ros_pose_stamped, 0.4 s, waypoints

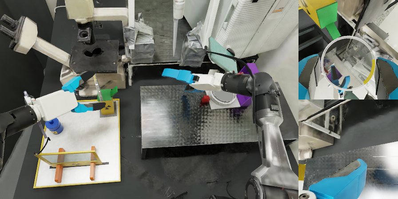R 429 -181 237, 60 47 -64, -10 -76 -65, 121. L 415 101 249, 58 -69 -43, 71 18 68, 97. Camera -3 10 856, 50 -12 -86, -14 -99 6
right_pose: {position: {x: 0.4285, y: -0.1810, z: 0.2366}, orientation: {x: -0.893, y: 0.154, z: -0.284, w: 0.313}}
right_gripper: {position: 0.1213}
left_pose: {position: {x: 0.4147, y: 0.1015, z: 0.2488}, orientation: {x: 0.641, y: 0.551, z: -0.006, w: 0.535}}
left_gripper: {position: 0.0970}

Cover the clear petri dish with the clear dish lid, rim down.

right_pose: {position: {x: 0.4331, y: -0.1143, z: 0.2596}, orientation: {x: -0.849, y: 0.161, z: -0.263, w: 0.429}}
right_gripper: {position: 0.1252}
left_pose: {position: {x: 0.4168, y: 0.0377, z: 0.2542}, orientation: {x: 0.580, y: 0.557, z: -0.119, w: 0.582}}
left_gripper: {position: 0.0937}
